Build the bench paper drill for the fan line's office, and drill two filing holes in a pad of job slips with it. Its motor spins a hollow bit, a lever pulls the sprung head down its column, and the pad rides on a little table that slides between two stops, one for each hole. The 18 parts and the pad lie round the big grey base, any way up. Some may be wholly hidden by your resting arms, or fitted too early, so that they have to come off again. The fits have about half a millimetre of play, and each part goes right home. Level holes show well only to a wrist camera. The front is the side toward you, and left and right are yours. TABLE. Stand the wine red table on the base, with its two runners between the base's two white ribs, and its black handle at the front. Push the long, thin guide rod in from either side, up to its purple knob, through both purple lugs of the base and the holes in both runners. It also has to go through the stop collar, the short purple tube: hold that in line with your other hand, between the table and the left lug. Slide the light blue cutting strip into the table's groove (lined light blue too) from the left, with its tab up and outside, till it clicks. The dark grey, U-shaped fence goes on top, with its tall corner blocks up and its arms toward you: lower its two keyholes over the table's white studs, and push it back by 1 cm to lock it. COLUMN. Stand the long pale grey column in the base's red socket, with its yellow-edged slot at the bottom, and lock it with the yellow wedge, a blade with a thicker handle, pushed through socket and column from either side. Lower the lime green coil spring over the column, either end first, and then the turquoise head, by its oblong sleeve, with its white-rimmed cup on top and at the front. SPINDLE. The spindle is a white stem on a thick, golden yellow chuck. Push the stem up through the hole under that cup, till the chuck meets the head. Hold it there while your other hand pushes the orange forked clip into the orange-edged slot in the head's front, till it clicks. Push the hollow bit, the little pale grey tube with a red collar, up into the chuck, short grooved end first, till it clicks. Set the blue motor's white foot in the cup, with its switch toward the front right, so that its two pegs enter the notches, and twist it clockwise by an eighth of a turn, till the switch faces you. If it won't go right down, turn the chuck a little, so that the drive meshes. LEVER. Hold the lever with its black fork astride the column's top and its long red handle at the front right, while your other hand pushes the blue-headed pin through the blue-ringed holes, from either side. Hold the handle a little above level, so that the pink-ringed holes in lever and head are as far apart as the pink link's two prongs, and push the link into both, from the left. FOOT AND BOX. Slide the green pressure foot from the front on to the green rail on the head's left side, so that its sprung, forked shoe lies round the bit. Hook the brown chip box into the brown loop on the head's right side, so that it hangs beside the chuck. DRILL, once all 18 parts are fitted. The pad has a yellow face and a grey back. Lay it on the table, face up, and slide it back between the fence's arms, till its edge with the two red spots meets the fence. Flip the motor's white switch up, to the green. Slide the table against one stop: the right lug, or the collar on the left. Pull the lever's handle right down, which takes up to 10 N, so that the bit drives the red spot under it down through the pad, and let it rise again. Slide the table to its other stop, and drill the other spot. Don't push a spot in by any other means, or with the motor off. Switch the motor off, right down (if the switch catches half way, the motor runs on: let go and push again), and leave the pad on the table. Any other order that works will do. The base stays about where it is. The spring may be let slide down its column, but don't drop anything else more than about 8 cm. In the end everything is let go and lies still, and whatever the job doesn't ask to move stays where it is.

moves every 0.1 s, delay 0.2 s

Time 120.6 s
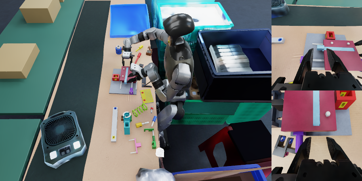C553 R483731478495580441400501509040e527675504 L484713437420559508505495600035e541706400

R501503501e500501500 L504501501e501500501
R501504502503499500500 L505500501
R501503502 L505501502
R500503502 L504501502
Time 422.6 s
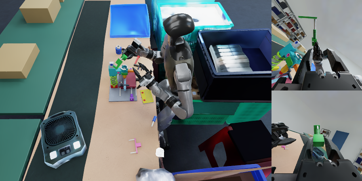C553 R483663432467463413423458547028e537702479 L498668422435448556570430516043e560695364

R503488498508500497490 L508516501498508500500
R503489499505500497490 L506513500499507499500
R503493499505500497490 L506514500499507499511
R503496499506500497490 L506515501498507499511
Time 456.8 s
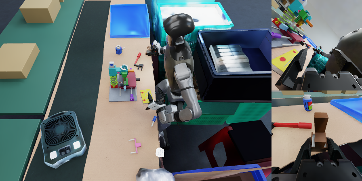C553 R519731522412539527529499596034e573674507 L523707411466471589569427503069e565685358

R504495498
R508491496
R510487495
R509486492
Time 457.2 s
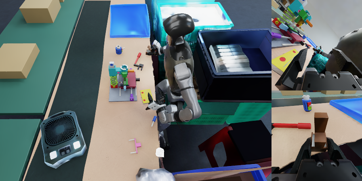C553 R521730522413540529531499595034e573673507 L523707411466471589569427503069e565685358

R505490494
R501495495
R499498497
R500499497
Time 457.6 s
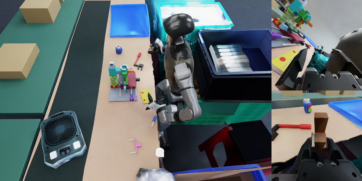C553 R524727521412539528531499595034e574670508 L523707411466471589569427503069e565685358

R500499497
R500500497
R500500498
hold
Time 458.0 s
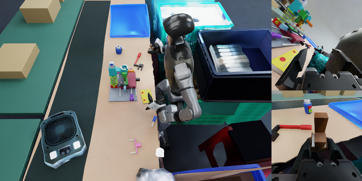C553 R523727521412539528530499595034e574670508 L523707411466471589569427503069e565685358

hold
R496498496499498501490 L498497504
R492495492498496501490 L496495509500499499500
R489493490498494501490 L495491512500499499500
R488493489498493502490 L496491513500499498500
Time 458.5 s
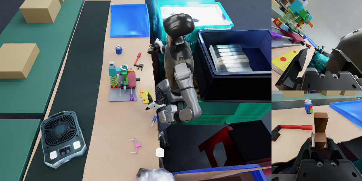C553 R522726520411539526528500596034e574669508 L522707412464471589568427504069e565685357

R489494489498494502490 L497491514
R488493489498494502490 L497491514499500498500
R491495492499495501490 L499493510
R491497492499495501490 L499493511
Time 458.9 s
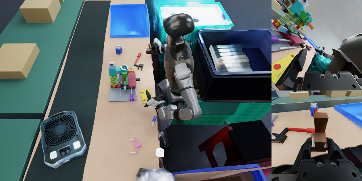C553 R519723516409537518520502598034e572668509 L519704416461473588566425506069e565684357

R489498490498494502490 L498493513500501499500
R487497488498493502490 L497491516
R487498488498493502490 L497490517500500499500
R487498488498493501490 L497490517
